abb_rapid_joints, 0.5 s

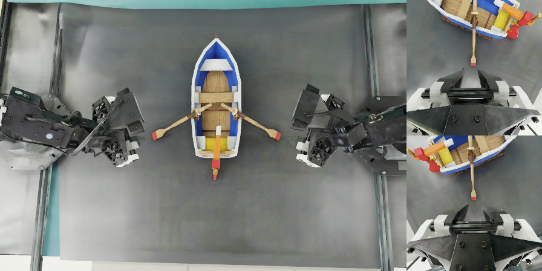R joints 14 -25 58 -26 36 53, -6 -199 93, 16 43 -89, 93 -36 0, 35. L joints -14 -16 54 32 34 -61, -9 172 92, 19 -44 -88, -92 -39 0, 36. Camera -149 -8 816, 18 3 -98, 2 -100 -3
T_ROB_R: MoveAbsJ [14.0,-24.9,58.2,-25.6,36.1,52.8], vmax, fine, tool0;
T_ROB_R: g_MoveTo 35.5;
T_ROB_L: MoveAbsJ [-14.0,-16.2,53.7,32.2,33.6,-60.8], vmax, fine, tool0;
T_ROB_L: g_MoveTo 35.6;

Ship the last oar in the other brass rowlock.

T_ROB_R: MoveAbsJ [14.1,-24.9,57.6,-25.8,35.8,52.8], vmax, fine, tool0;
T_ROB_R: g_MoveTo 36.2;
T_ROB_L: MoveAbsJ [-14.5,-16.4,53.2,32.3,33.4,-60.8], vmax, fine, tool0;
T_ROB_L: g_MoveTo 36.0;
